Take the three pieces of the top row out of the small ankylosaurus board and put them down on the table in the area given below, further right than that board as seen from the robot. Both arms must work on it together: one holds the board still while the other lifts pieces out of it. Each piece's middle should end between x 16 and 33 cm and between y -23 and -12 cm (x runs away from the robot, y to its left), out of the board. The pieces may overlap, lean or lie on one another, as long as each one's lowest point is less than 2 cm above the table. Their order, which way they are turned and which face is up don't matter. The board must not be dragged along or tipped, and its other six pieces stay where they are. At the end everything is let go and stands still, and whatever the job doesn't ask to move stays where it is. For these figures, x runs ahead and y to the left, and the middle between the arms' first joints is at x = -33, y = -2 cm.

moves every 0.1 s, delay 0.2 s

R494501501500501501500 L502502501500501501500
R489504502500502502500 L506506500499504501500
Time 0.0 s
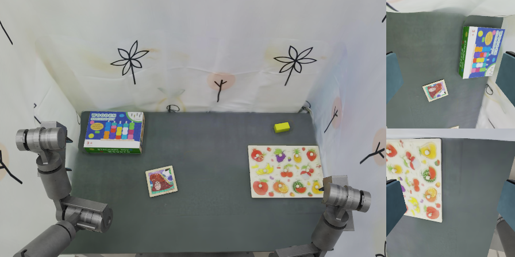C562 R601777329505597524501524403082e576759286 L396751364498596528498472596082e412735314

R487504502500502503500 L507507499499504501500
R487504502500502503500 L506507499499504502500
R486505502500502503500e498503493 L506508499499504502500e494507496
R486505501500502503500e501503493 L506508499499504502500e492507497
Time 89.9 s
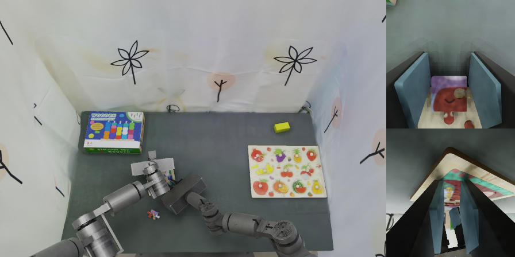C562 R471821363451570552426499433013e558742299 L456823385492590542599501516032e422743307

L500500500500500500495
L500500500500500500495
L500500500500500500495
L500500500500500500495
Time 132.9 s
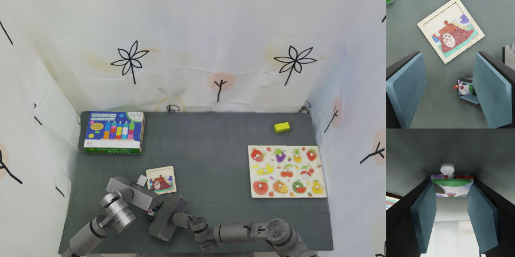C562 R455822336441574531454500411027e553739299 L453795350519590538590500456040e403763283

R500500500501500500513
R500501499500500500505
hold
hold
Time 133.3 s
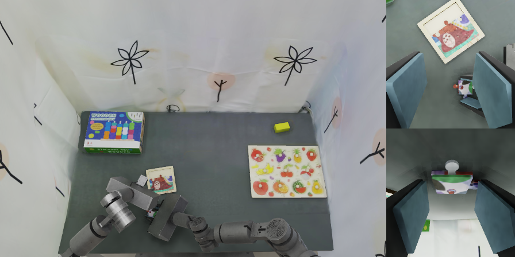C562 R455821336441574532454501411041e553739300 L453795350519590538590500456040e403763283

hold
R500500501
R499500502
R498500502
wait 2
R499501500
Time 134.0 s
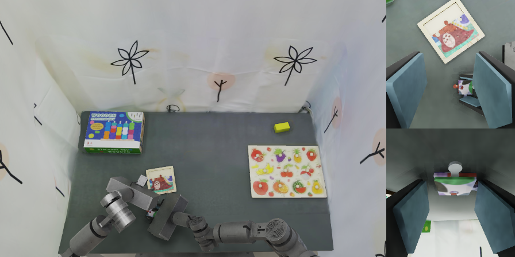C562 R455822337441574532454501411041e553739299 L453795350519590538590500456040e403763283

hold
R500501500
hold
R500501500
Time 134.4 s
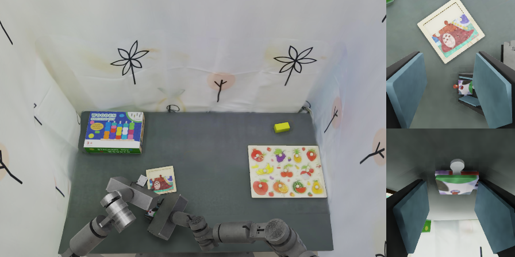C562 R454822337441574532454501411041e552739299 L453795350519590538590500456040e403763283

hold
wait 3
R500500500499500501500
R500500500498500501500
R500501500499500500495
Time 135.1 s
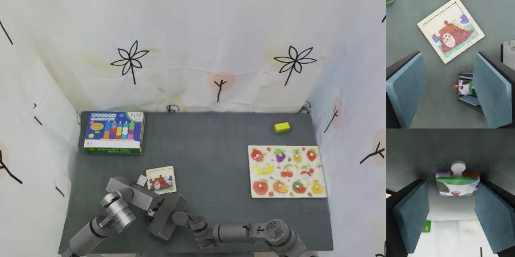C562 R454822337441574532454501411041e552739299 L453795350519590538590500456040e403763283

R500500500500500500495
R500500499499500500495
R500500500499500500495
R500500500500500500495
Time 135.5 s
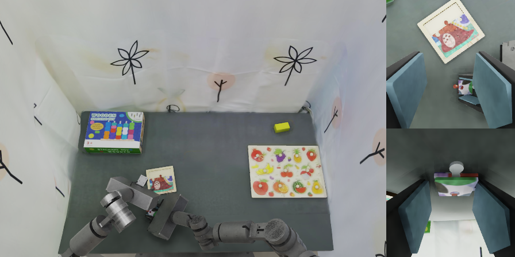C562 R454822337440574531454500411036e552738299 L453795350519590538590500456040e403763283

R500500500500500500495
R500500500499500500495
R500500500500500500495
R500500501500500500495
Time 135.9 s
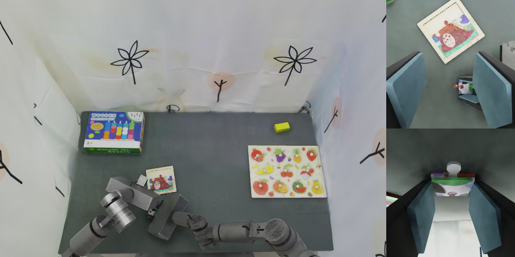C562 R454822337440574530454499411029e552738299 L453795350519590538590500456040e403763283

R500500500500500500495
R500500500500500500495
R500500500500500500507
R500499500
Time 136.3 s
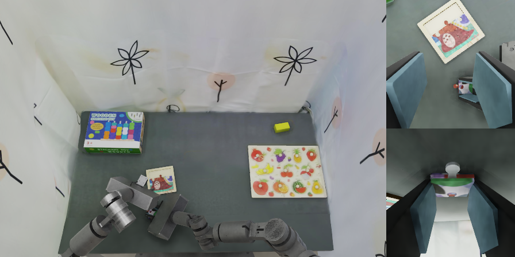C562 R454822336440574530454499411028e552738299 L453795350519590538590500456040e403763283

R500498500
R499498500
R500497500
R500497500
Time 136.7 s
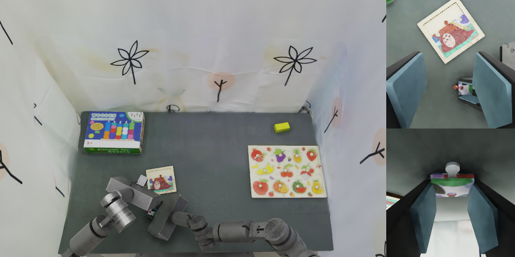C562 R454822336440574530454499411028e552738300 L453795350519590538590500456040e403763283

R500497500
R500496500
R500497501
hold
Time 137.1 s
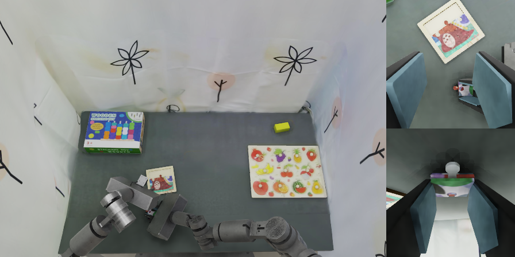C562 R454821336440574530454499411028e552737300 L453795350519590538590500456040e403763283

hold
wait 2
R503498501500501500500
R507497503500502500500
R510497506500503501500
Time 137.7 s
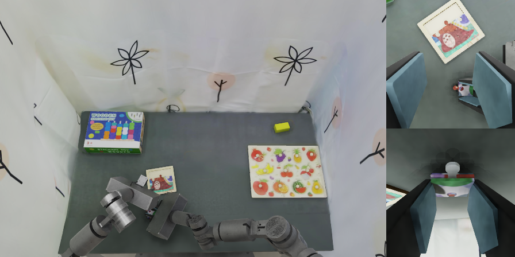C562 R454820336440574530454499411028e553737301 L453795350519590538590500456040e403763283

R511498507500504500500
R509499505499503500500
R508499505500502500500
R511499507500503500500
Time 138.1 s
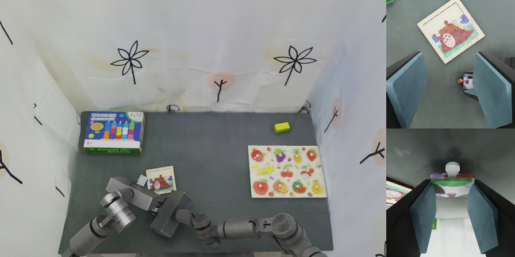C562 R458819339442574533450499413028e557738303 L453795350519590538590500456040e403763283

R512498507500504500500
R509499505500503500500
R508500505500503500500
R511499507500504500500
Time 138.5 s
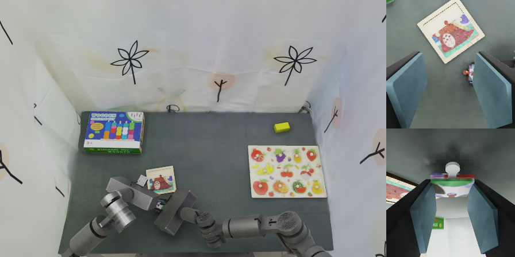C562 R462818341443574536446500416028e561739304 L453795350519590538590500456040e403763283

R512499507500504500500
R513499508500504500500
R509500505
R509500505500502500500
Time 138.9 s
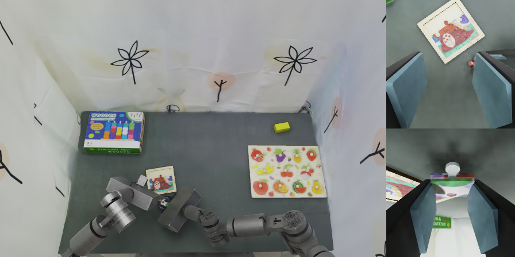C562 R467817344445574539442500419028e565740305 L453795350519590538590500456040e403763283

R511499507500504500500
R512499508500504500500
R512500507500504500500
R511500507500504500500e509506497
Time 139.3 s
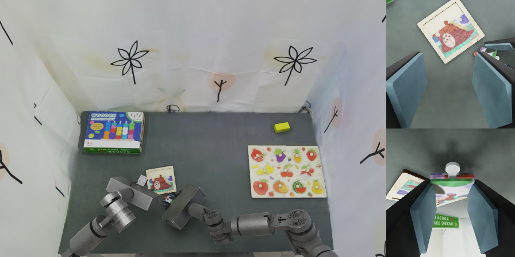C562 R471817347447574541438500421028e568741306 L453795350519590538590500456040e403763283

R511500507499503500500e509506497
R512500507499504500500
R512499508500504500500
R512500507500504500500
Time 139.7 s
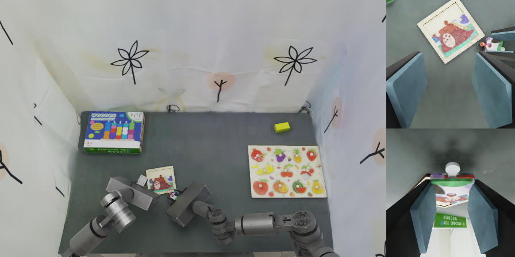C562 R476817350449574544434499425028e572742305 L453795350519590538590500456040e403763283

R512500507500504500500
R511500507500503500500
R511500507500504500500
R512500508500504500500
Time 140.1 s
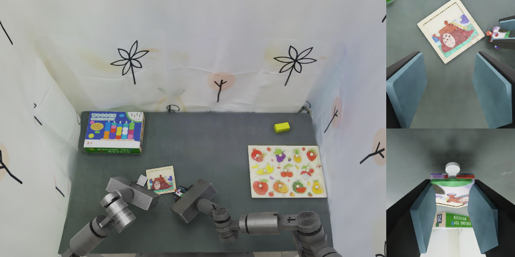C562 R481817353452574547430499429028e575743305 L453795350519590538590500456040e403763283

R512500507500504500500
R512499507500504500500
R511500507500503500500
R512500507500503500500
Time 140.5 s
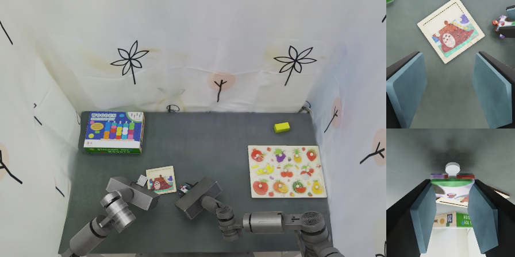C562 R486817357455574550426500433028e578744305 L453795350519590538590500456040e403763283

R512500508500504500500
R512500508500504500500
R510500506500504500500
R511500507500504500500
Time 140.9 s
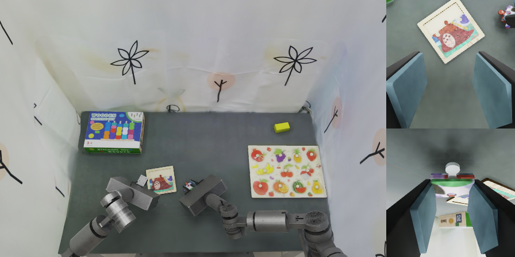C562 R491816360457574552422500437028e580744306 L453795350519590538590500456040e403763283

R512500507500504500500
R512500508500504500500e506505496
R512500508500504500500e506505495
R511501506500503500500
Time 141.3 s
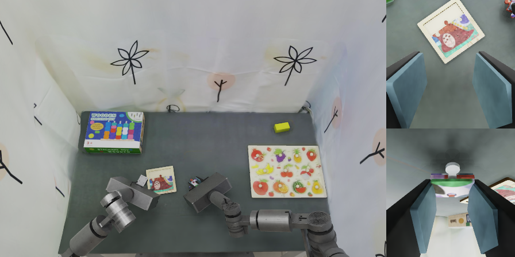C562 R495816363460574554419500441028e582744306 L453795350519590538590500456040e403763283

R511501506500503500500
R512500507500504500500
R512500508500504500500
R512500508500504500500
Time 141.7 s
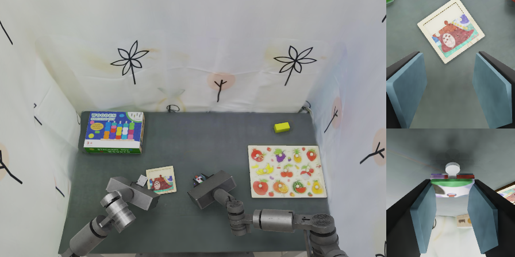C562 R500816366464574556416500446028e585746304 L453795350519590538590500456040e403763283

R510500507500504500500
R511501507500504500500
R512501507500504500500
R512500507500504500500
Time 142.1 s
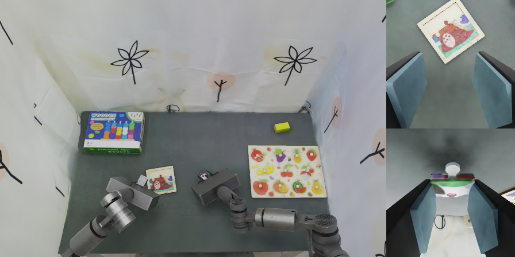C562 R505816369467574558413500451028e587746304 L453795350519590538590500456040e403763283

R512500507500504500500
R511501507500503500500
R511501507500503500500
R512501508500504500500e503504496
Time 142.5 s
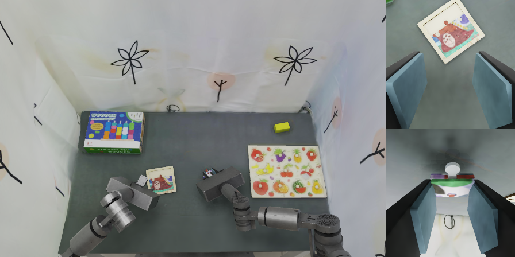C562 R510817372470574560410500456028e588746304 L453795350519590538590500456040e403763283

R512501508500504500500e502504495
R512501507500504500500
R508500505
R508501505500503500500
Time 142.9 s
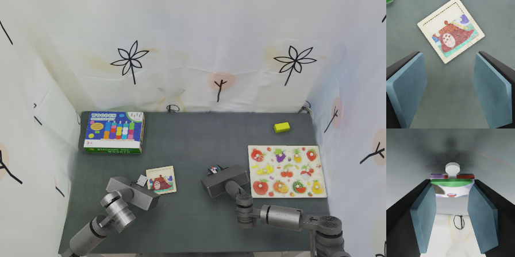C562 R515817376473574562408499461028e590747303 L453795350519590538590500456040e403763283

R510501506500504500500
R511501506500503500500
R510501506500503500500
R509502506500503500500
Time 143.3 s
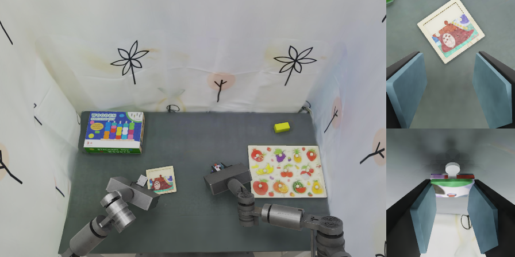C562 R519817378476574563406500465028e590747303 L453795350519590538590500456040e403763283

R507502505500503500500
R507501505
R506500504500502500500
R506501504
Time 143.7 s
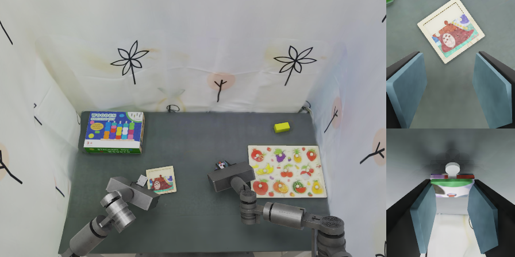C562 R522818380479574564405500469028e591747303 L453795350519590538590500456040e403763283

R505501503500501500500
R505501503500502500500
R504502502
R503501502
